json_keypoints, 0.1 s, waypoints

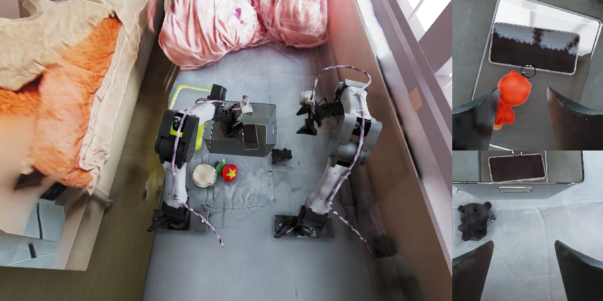R 384 -218 143, 12 81 -58, 99 -7 10, 83. L 393 32 60, 16 -69 -71, -97 -24 1, 62. Camera -195 39 940, 48 3 -88, 5 -100 -1
{"right": {"points": [370.2, -315.1, 212.3, 333.5, -214.5, 137.6, 435.4, -222.2, 147.9]}, "left": {"points": [373.9, 115.0, 144.3, 353.8, 22.3, 60.1, 433.1, 42.2, 59.0]}}

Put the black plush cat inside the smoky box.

{"right": {"points": [370.9, -315.0, 212.8, 333.4, -214.3, 138.4, 436.3, -221.9, 148.4]}, "left": {"points": [373.9, 115.1, 214.1, 352.3, 21.9, 130.2, 434.5, 42.6, 128.9]}}
